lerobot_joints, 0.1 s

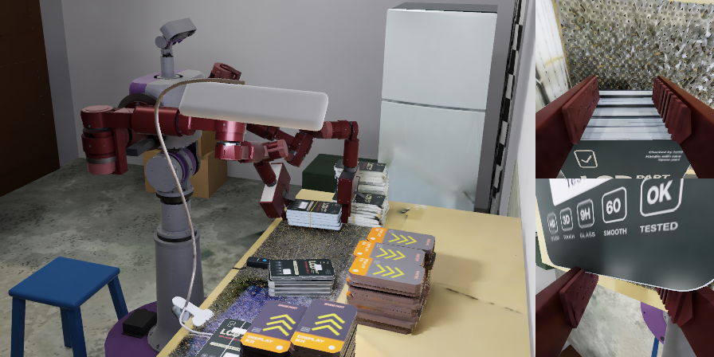R joints 1 91 -17 -93 73 41 103, 360 114 62, 15 55 -82, 7 -84 -55, 44. L joints 21 91 -29 -65 -59 107 -61, 558 134 65, -3 0 -100, 7 -100 -1, 45. Camera 949 -1674 865, -32 88 -34, 94 35 0
{"right_j1.pos": 1.2, "right_j2.pos": 90.9, "right_j3.pos": -17.0, "right_j4.pos": -93.5, "right_j5.pos": 73.2, "right_j6.pos": 41.1, "right_j7.pos": 102.9, "right_grip.pos": 48, "left_j1.pos": 20.6, "left_j2.pos": 90.9, "left_j3.pos": -28.9, "left_j4.pos": -65.5, "left_j5.pos": -59.4, "left_j6.pos": 106.7, "left_j7.pos": -60.8, "left_grip.pos": 48}

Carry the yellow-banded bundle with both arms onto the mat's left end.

{"right_j1.pos": 0.7, "right_j2.pos": 91.3, "right_j3.pos": -17.5, "right_j4.pos": -93.3, "right_j5.pos": 71.8, "right_j6.pos": 41.2, "right_j7.pos": 104.2, "right_grip.pos": 48, "left_j1.pos": 21.4, "left_j2.pos": 90.7, "left_j3.pos": -28.7, "left_j4.pos": -65.9, "left_j5.pos": -59.3, "left_j6.pos": 106.4, "left_j7.pos": -61.0, "left_grip.pos": 48}
